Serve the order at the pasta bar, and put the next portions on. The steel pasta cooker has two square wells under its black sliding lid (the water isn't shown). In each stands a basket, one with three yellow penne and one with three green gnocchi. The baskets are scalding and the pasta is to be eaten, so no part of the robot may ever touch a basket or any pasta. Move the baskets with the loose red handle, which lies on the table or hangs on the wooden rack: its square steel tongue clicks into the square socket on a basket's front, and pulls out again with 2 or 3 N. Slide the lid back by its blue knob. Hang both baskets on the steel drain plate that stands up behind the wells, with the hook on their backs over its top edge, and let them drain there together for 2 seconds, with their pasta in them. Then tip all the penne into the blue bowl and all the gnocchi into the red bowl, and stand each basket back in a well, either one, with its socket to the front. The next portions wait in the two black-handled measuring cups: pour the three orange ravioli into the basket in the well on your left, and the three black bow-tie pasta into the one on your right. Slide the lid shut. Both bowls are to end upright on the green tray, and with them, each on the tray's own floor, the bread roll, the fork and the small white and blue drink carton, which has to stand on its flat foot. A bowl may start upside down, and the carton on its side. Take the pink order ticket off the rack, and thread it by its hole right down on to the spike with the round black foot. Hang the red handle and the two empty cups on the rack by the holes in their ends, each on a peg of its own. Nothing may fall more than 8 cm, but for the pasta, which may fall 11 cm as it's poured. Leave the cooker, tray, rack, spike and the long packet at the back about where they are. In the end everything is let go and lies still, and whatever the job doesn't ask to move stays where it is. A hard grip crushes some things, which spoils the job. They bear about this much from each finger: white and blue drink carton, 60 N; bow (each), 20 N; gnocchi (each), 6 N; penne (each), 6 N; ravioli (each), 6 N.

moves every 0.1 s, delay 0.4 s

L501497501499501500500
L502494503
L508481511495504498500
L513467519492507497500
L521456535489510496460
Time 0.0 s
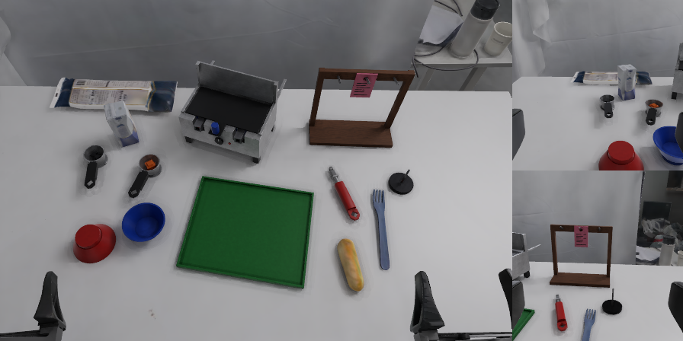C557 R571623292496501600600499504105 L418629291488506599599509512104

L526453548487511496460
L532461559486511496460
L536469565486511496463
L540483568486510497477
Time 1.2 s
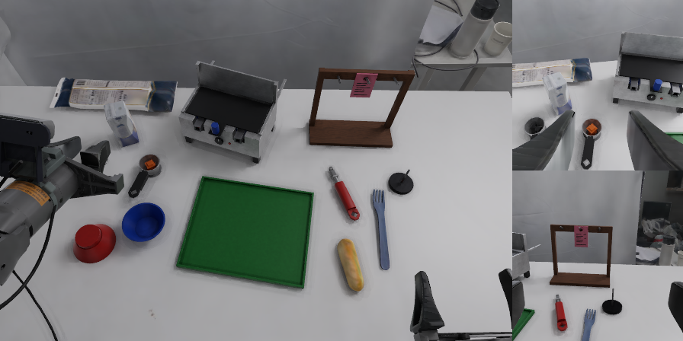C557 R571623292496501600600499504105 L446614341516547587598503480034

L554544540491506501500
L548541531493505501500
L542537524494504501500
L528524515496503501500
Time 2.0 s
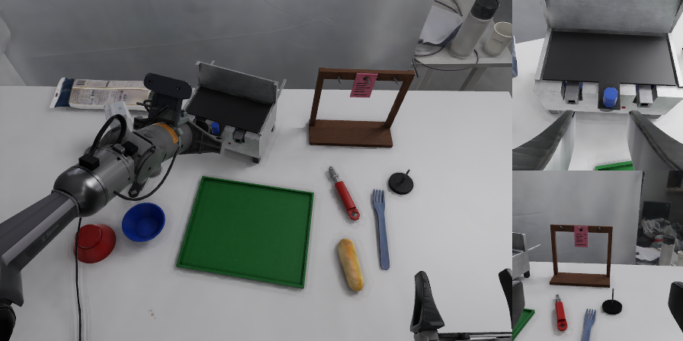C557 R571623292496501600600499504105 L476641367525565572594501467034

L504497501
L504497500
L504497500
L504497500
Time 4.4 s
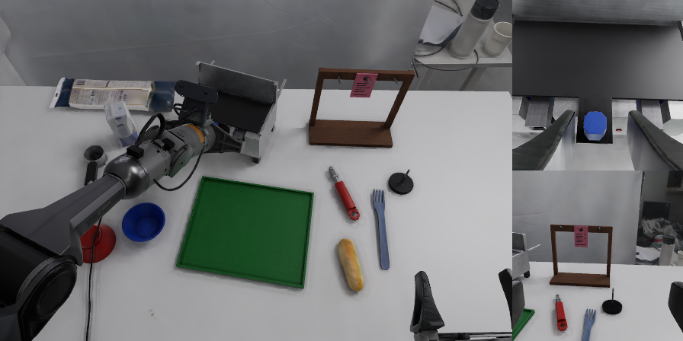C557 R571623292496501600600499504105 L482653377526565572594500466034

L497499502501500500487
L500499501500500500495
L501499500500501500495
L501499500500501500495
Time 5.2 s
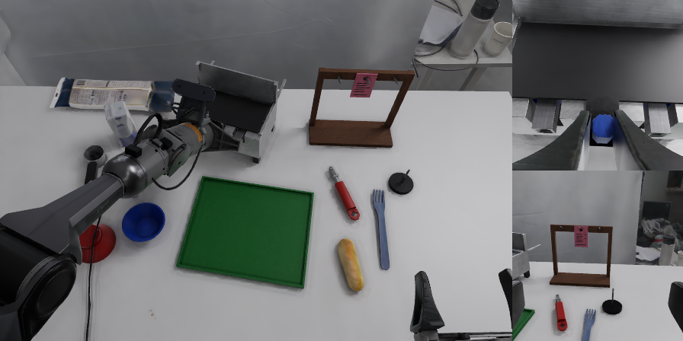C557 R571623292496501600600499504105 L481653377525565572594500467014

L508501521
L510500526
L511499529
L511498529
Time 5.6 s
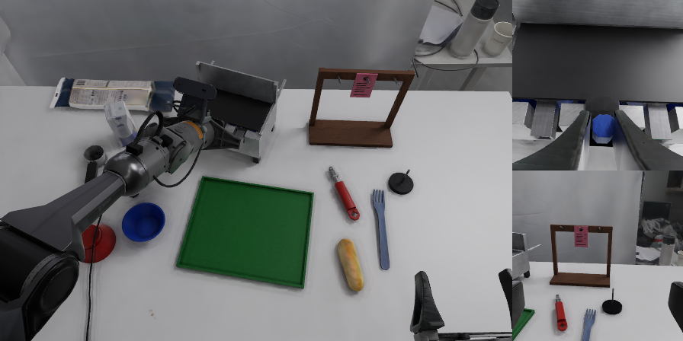C557 R571623292496501600600499504105 L482653380525564572594501466014

L510498525499500500490
L509497520500500500490
L506497513
L504497509
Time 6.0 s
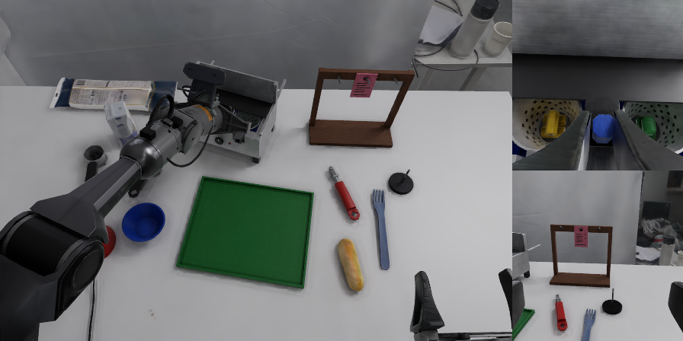C557 R571623292496501600600499504105 L486653391525564572594501466014

L503497504
L502498502
L502497502
L502497502
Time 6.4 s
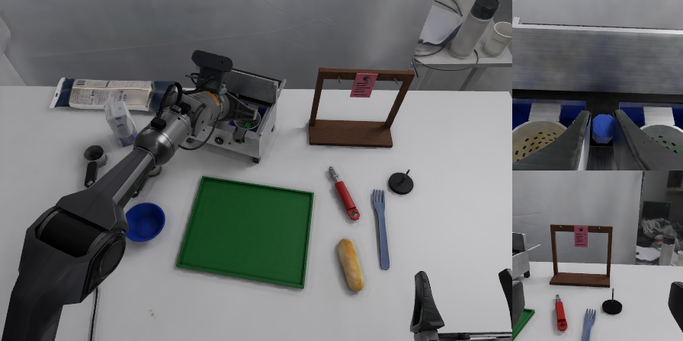C557 R571623292496501600600499504105 L488653397525564572594501467014

L502497502502500499517
L502497502502501499517
L502498501501500499512
hold
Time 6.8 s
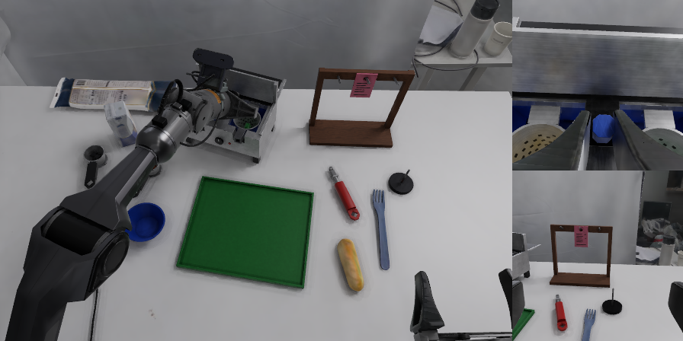C557 R571623292496501600600499504105 L488653396525566571594500467014

hold
hold
hold
hold
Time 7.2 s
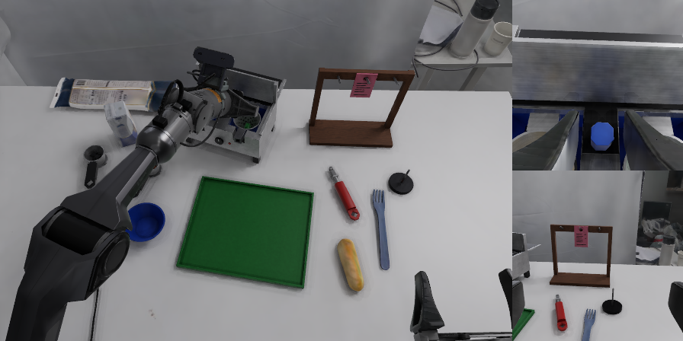C557 R571623292496501600600499504105 L488653397526564573594501466029

hold
hold
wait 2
L500497499
L499495498
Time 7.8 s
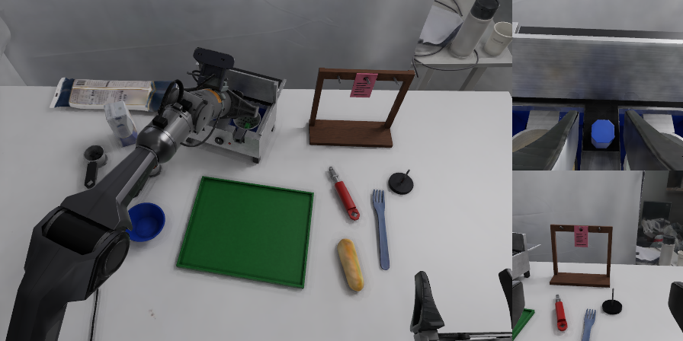C557 R571623292496501600600499504105 L488653397525564572594501466029

L498488494
L497480489
L490477479499500501500
L483478472497500501500
L471489461493498503531
L461499453490496504531
L449509446488494504516
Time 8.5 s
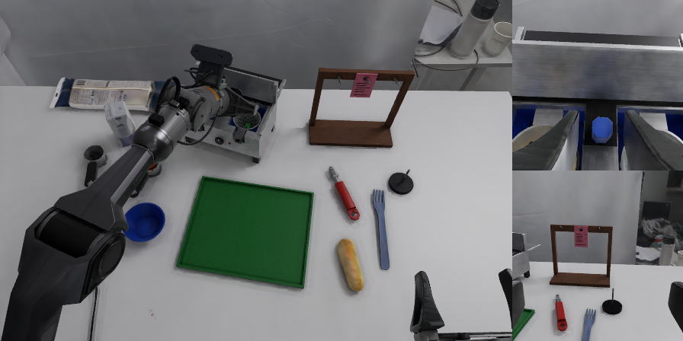C557 R571623292496501600600499504105 L487648394525565572594500467029

L442515442488493504500
L440518440489492503500
L441517441490491503500
L443515441492490502500
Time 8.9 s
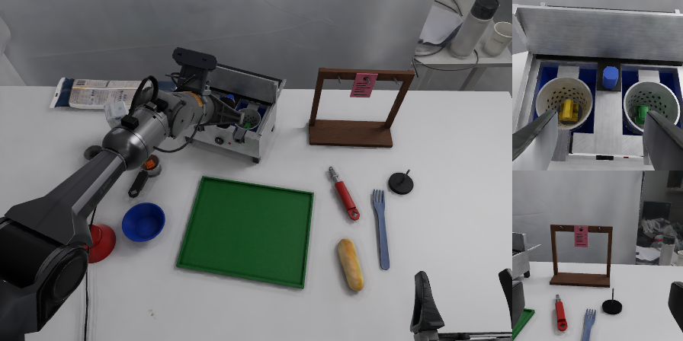C557 R571623292496501600600499504105 L477645379521572566595500469059

L443515441493490501500
L443516441494489501500
L442517442494488501500
L443517442495487500500
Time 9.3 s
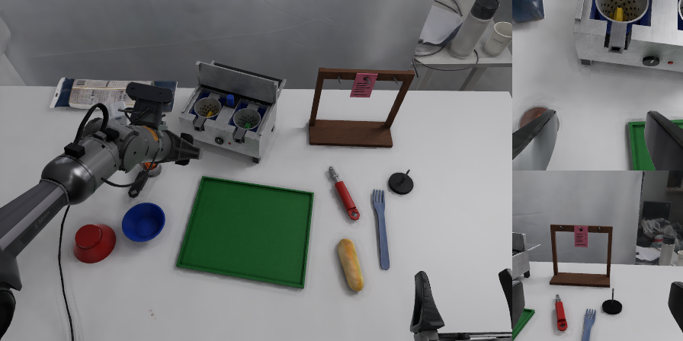C557 R571623292496501600600499504105 L457649357512581557598501479059

L444517441496486500500
L452515448497486500500
L459514454498487500500
L473510470499491500500
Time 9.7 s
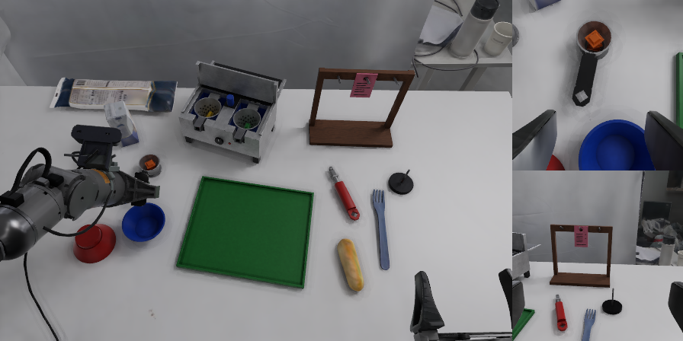C557 R571623292496501600600499504105 L438653336503585552600501493059

L483507481500494500500
L491504492
L495503496
L497503498
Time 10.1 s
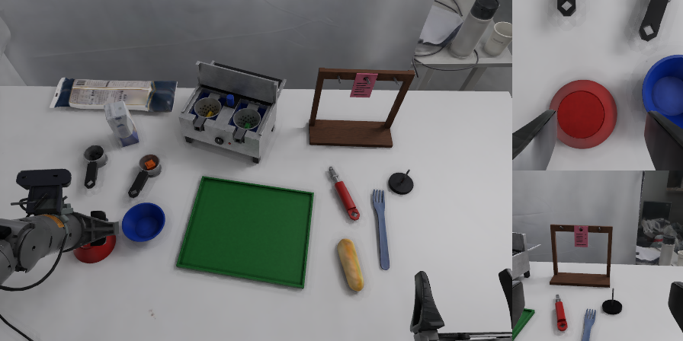C557 R571623292496501600600499504105 L424657320496587549600500508059

L498503498
L498503498
L498503498
L498503498
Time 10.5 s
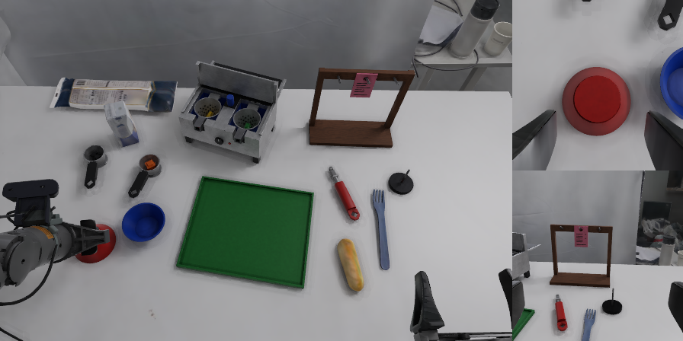C557 R571623292496501600600499504105 L423657319495587549599500510059

L499502499
hold
hold
hold
L500500502
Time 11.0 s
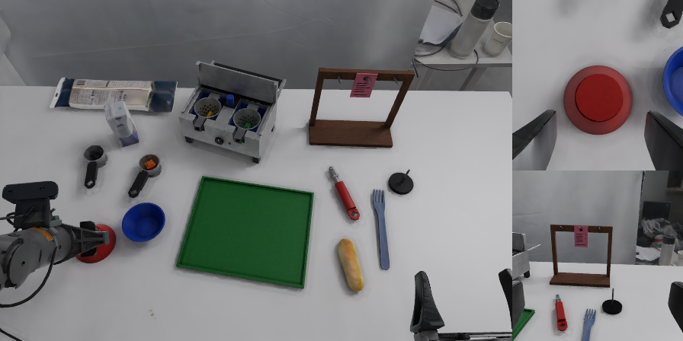C557 R571623292496501600600499504105 L422658318495587549599500510059

L500501505501501500500
L500507510
L500513514502501500500
L500522514500500500500
L499527513
L499527509497500500500
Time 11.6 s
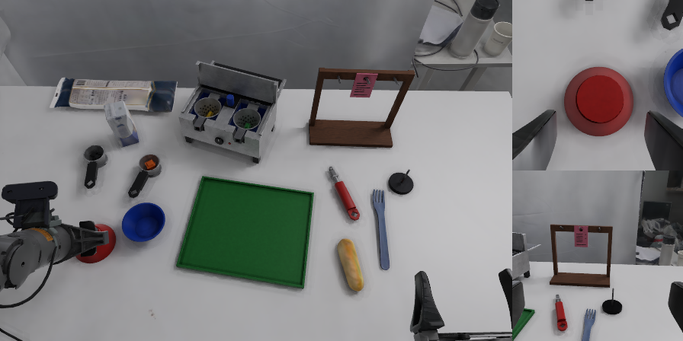C557 R571623292496501600600499504105 L422658319495586551599500510059

L499523506
L499517504
L499513503
L500509501
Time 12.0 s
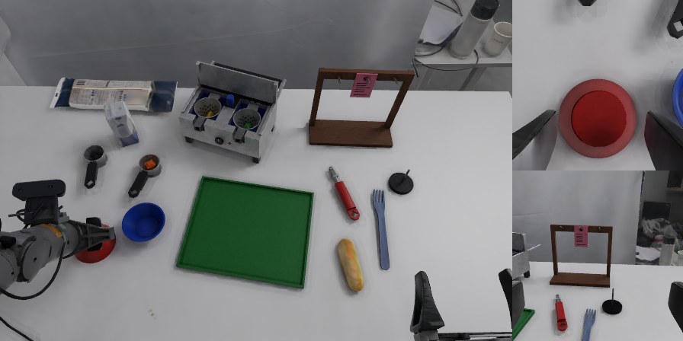C557 R571623292496501600600499504105 L422665324495586551599500510059

L500507500
L500506499
L500505499
L500505499
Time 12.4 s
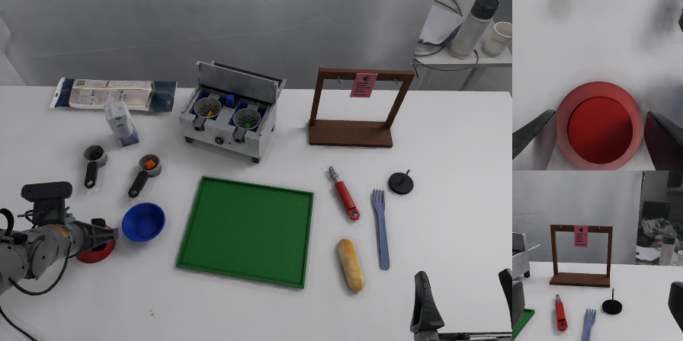C557 R571623292496501600600499504105 L422669325495586550600500510059

L500504499
L500503499
hold
L500501500499500500474
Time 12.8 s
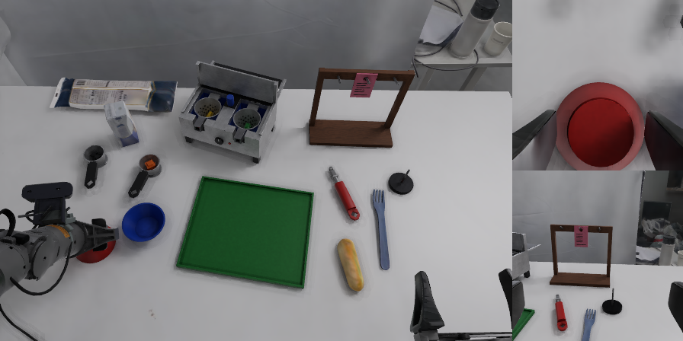C557 R571623292496501600600499504105 L422669325495586550599500510059

L500501500500500500474
L500500500500500500486
L500500500500500500489
L500500500500500500489
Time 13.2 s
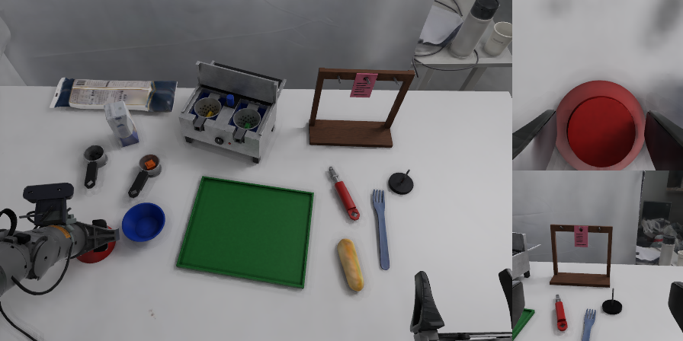C557 R571623292496501600600499504105 L422670325495587549599500510047

L500500500500500500489
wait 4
R499502501498499505500 L500500497498500500490
R497505501496499509500 L500500494497499500490
R493510504489498520500 L501494488494497498490
R488514506482496528500 L502488481491494495490
R481515508476496536500 L510480466487489488490
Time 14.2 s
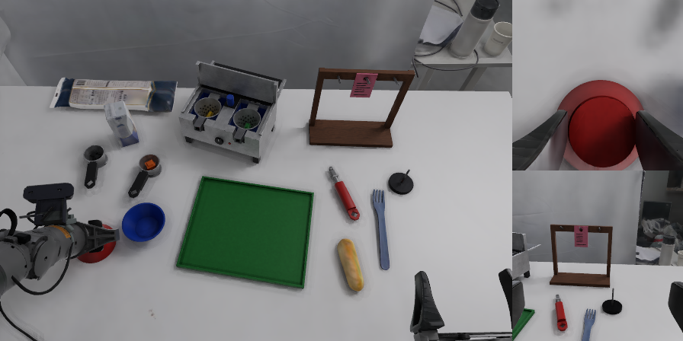C557 R571623292496501600600500504105 L422670325495587549599500510044

R476516509472496541500 L517474456485485483490
R471516508469498543500 L532470448483480475490
R468515507468499543500 L543469444481476470490
R464514506466501542500 L556469451479472466490
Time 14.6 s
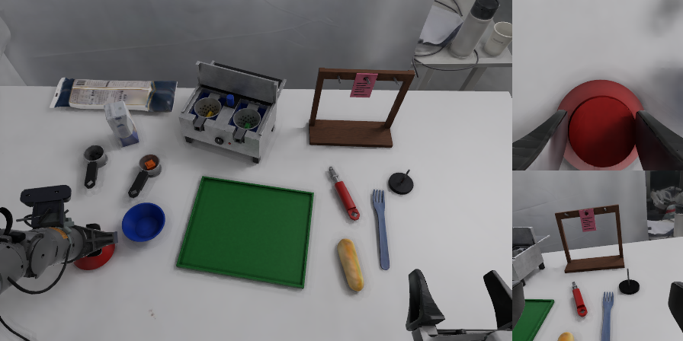C557 R568628294491517598596526504105 L422669318496591540599497516044

R461512506465502541500 L565470459478471464490
R458510506464503540500 L575470470476472463490
R456508505463504539500 L581471477475473462490
R454506505462505538500 L585472487475474462490
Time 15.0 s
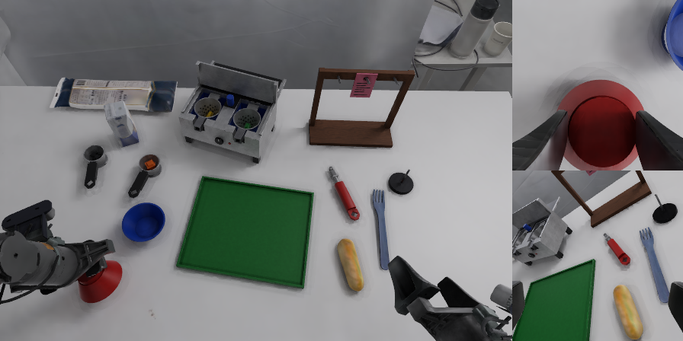C557 R558634296475544586574567487105 L434660301516596522587476544044

R452504505461506537500 L587474495474475462490
R452502506461507534500 L587476504475477464490
R452501507461507532500 L587478512476478466490
R459501508466506526500 L583483521478480471490
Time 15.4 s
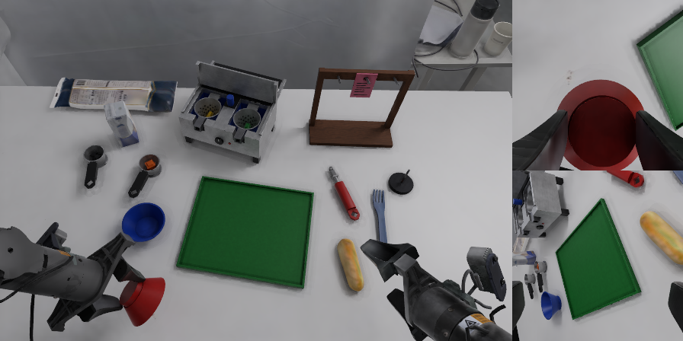C557 R544637298455562565539579452105 L458652293549587508553463576044

R465502508471504521500 L579487526478482475490
R475501505480502514500 L568492526483486481490
R483499502487501510500 L558496524487490485490
R490497500493501506500 L540496517492494490490
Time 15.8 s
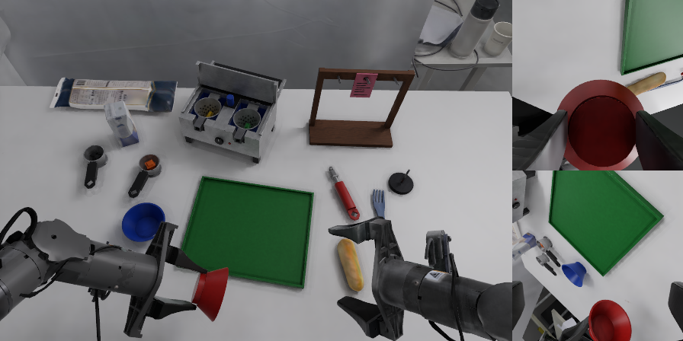C557 R530639301437566541508558419105 L486648296576565503519474595044

R494497500497500504500 L526494511496496493490
R496498500 L515492505499498495490
R496498499 L509491502500500496490
R497498499 L507491501501501497490
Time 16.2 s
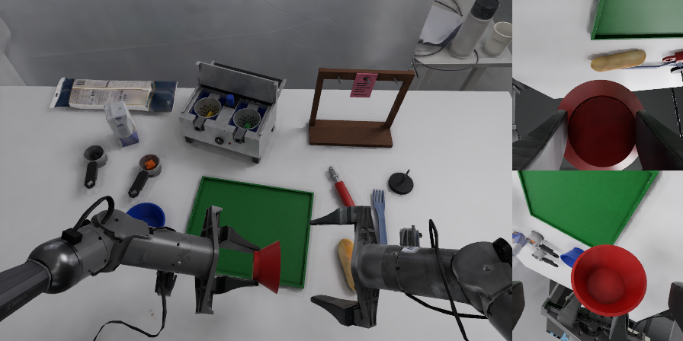C557 R524640302431565531500543410105 L504650304584554504502490599044

R497499499 L506490500501501497490
R497499499 L506490499501501497490
R498499500 L506491499501501497490
L505492499
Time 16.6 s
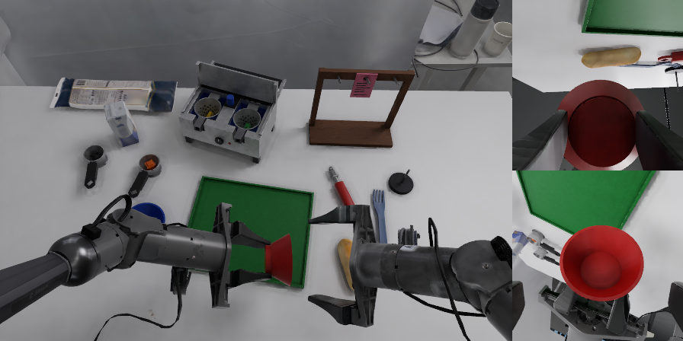C557 R524640302430565531499542409105 L507650306585552505499492600044

L503493499
L502495498
L501497498
L501497499
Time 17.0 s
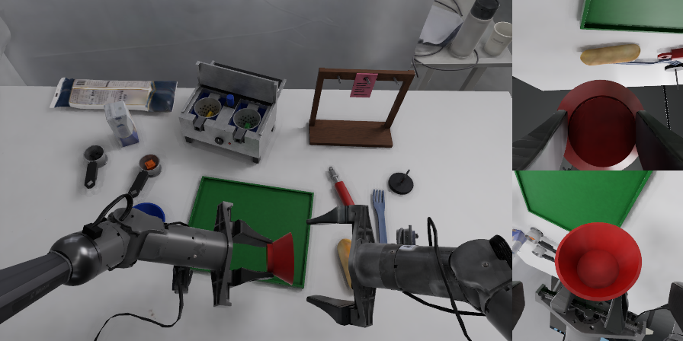C557 R523640302429564530499542409105 L507649306586551506499491600044

L500498499
hold
hold
hold
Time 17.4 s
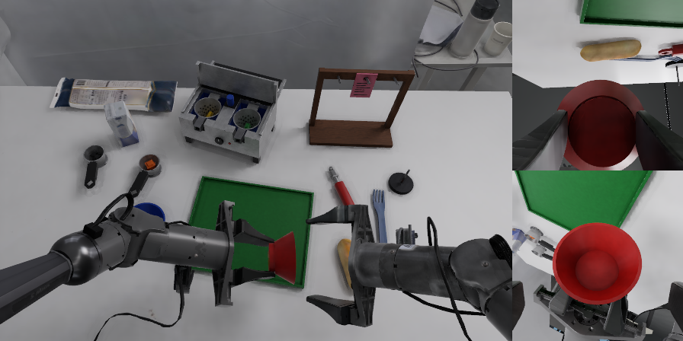C557 R523640302429564530499542409105 L508649306586550505499491600044

hold
hold
R499500502
R498500504501501500500
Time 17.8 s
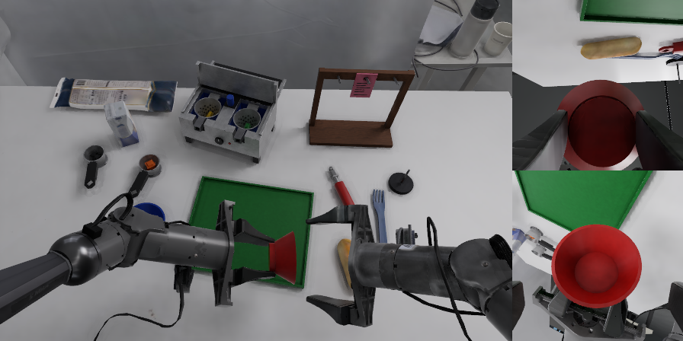C557 R523640302429564530499542409105 L508648306586550505499491600044

R494505507
R490509510502502500500
R488516512502502499500
R487520511501501499500
R489520507
R491519505499501498500
R494514503
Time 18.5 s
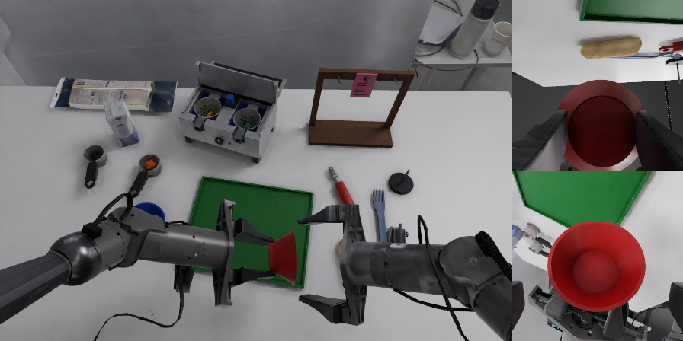C557 R519642304428563529500542409105 L508648306586550505499491600044

R497511503
R500507503
R501506502
R502504502
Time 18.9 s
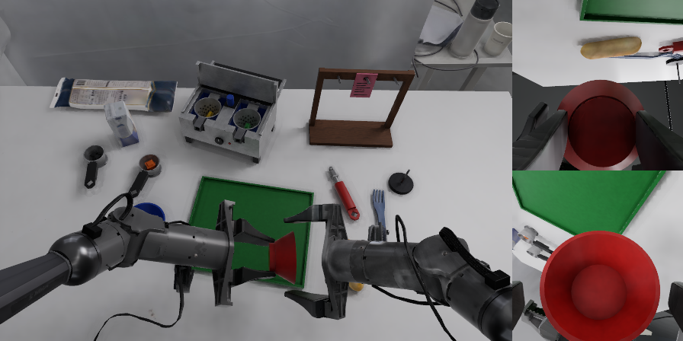C557 R515647305428564529501542409105 L508648306586550505499491600044

R503504501
R504504501500501498466
R504504501500501498466
R503503501500501499480
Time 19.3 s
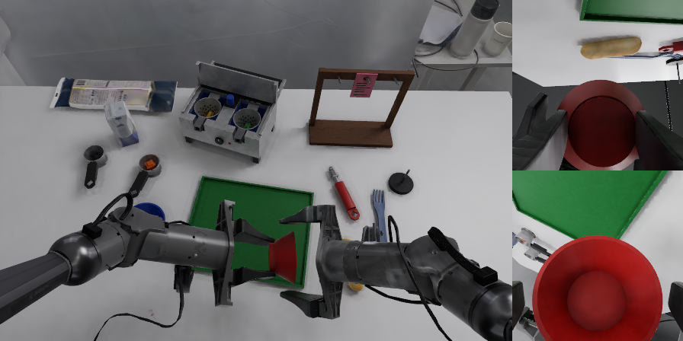C557 R514648306429564529501542409105 L508648306586550505499491600044

R503503500500501499489
R502503500500501499489
R502503499500500499489
R502502499
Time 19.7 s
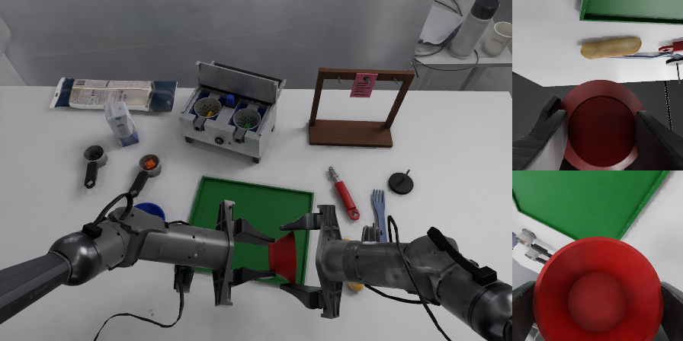C557 R514648306429564529501542409083 L508648306586550505499491600044

R501502499
R501502499
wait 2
L501499501500500500520
L500499501500500500520
L500499501500500500512
R497495501
R497495501
R497495501
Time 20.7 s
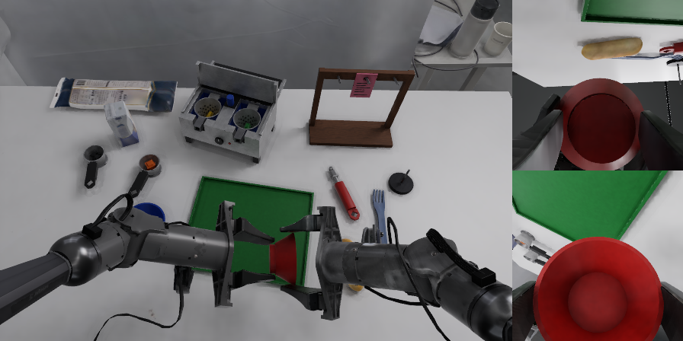C557 R515650305431566530501542409083 L508648305586550505499491600062

R497495501 L498499499500501501500
R497496501 L496499497
R498497500 L487496495500503502500
L478494494501505502500
L466495496506508506500
L459498498510511510500
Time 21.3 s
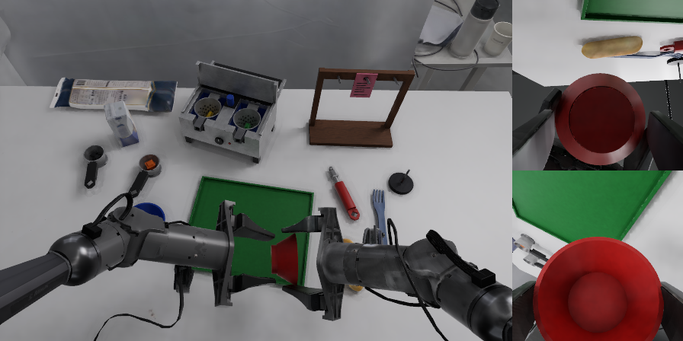C557 R515649306430565530501543410083 L508648305586550504500491600063

L456506504517517515540
L455510510523522519540
L456513515529527521526
L456515518531530522507
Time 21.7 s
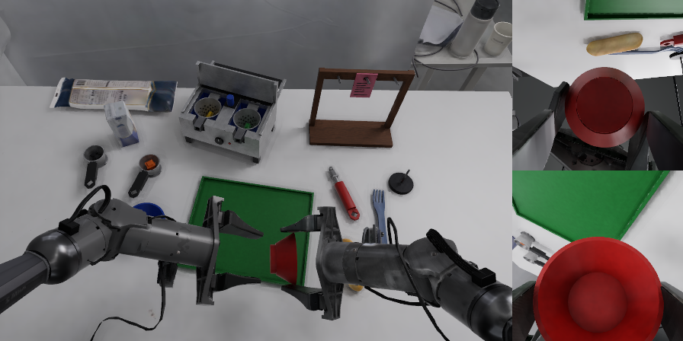C557 R514649306430565529501542409083 L499644304585553501509484598063

L457516520533531523500
L457517521533531524500
L458518523533531525500
L458517526534531525500
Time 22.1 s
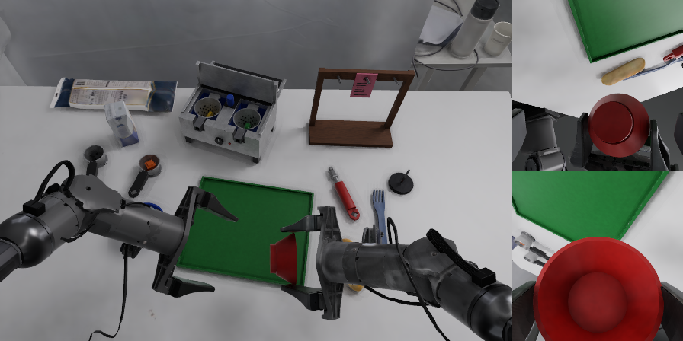C557 R514649306430565529501542409083 L485646308571570498540463584104

L458514529535531524500
L459511531537531524500
L460509530537531524500
L461510527536531524500
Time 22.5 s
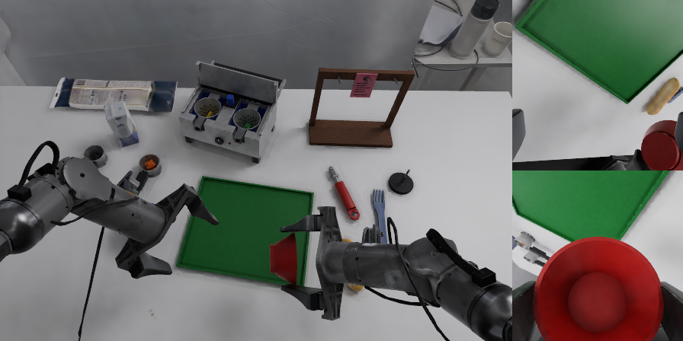C557 R514649306430565529501542409083 L472651313551586502576454547104

L461512522533530524500
L461513518531529523500
L466513512525523520500
L470513508519517516500
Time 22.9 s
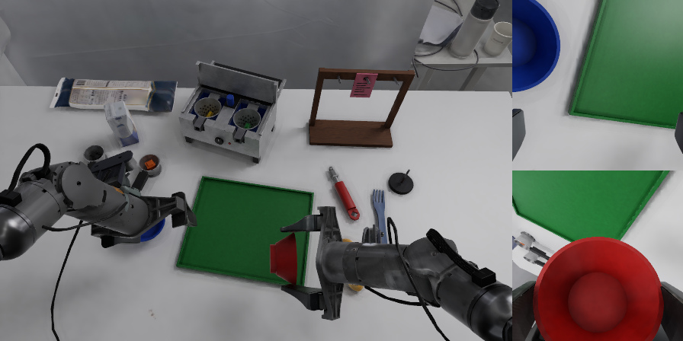C557 R514649306430565529501542409083 L460654322533592523594467499104

L479509505513510511500
L486506504509506507500
L493503504505503504500
L495502503503501502500
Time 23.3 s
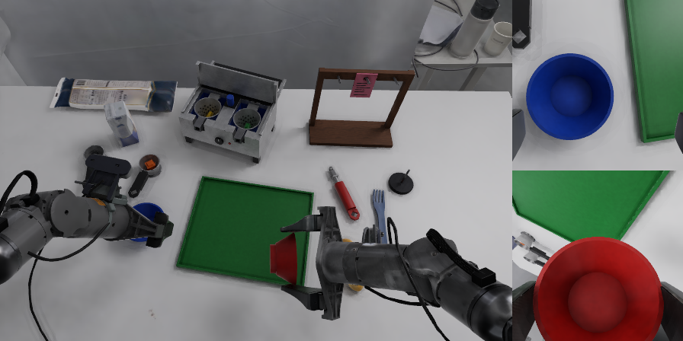C557 R514649306430565529501542409083 L449658325523589540593492465104

L496501502
L496502502
L497502502
L498502502
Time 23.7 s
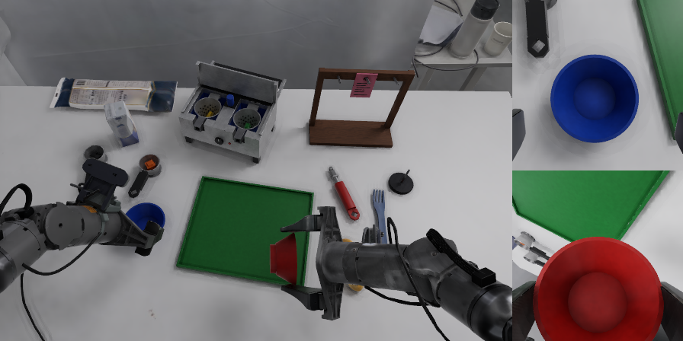C557 R514649306430565529501542409083 L446659326520587544591499459104

L498501501
hold
hold
hold
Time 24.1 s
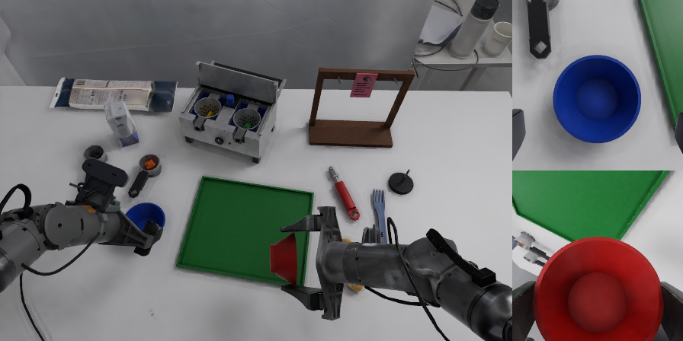C557 R514649306430565529501542409083 L446659326520587545591500459104

hold
L501501502
L502502504501500500500
L504509507502501499500
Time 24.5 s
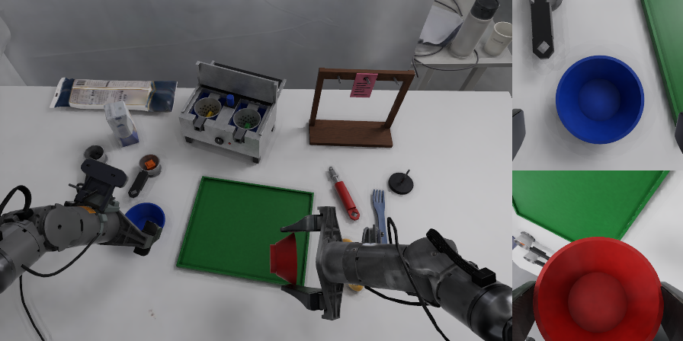C557 R514649306430565529501542409083 L445659326520587546592500460104

L506516510
L507526509499502500500
L507530508497502501500
L507528506497501501500
L507525504
L505518503
